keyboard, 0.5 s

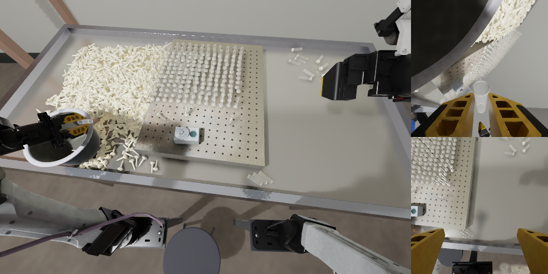R 285 241 216, 2 86 50, 100 0 -4, 94. L -390 429 258, 62 48 62, -15 -70 69, 14. Camera 608, -1 90 43, 100 1 0

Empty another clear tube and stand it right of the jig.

L> d71 f2 w10 i7 e11 j16 x7
